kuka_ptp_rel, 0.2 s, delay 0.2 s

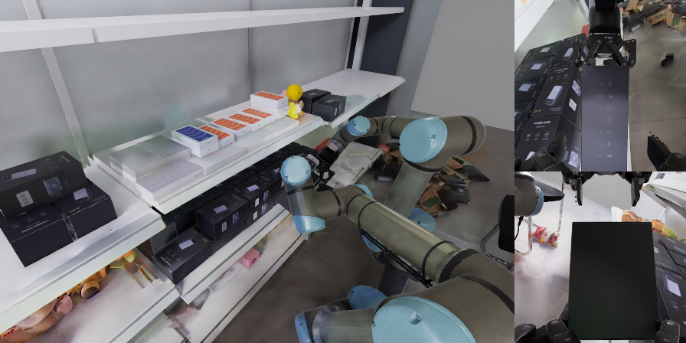R joints 55 -99 117 -65 -39 14, 411 -103 188, 11 89 -45, 92 9 39, 72. L joints 60 -121 133 -147 -113 234, 366 49 260, 36 -67 -65, -91 -10 -41, 87. Camera -66 779 830, 55 -65 -52, -76 -65 0

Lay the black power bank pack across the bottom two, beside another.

R: PTP_REL {A1 0.00, A2 -0.06, A3 0.04, A4 0.01, A5 0.00, A6 0.01}
R: GRIP(31.8)
L: PTP_REL {A1 -0.61, A2 2.04, A3 0.54, A4 -2.80, A5 0.10, A6 -0.80}
L: GRIP(87.6)
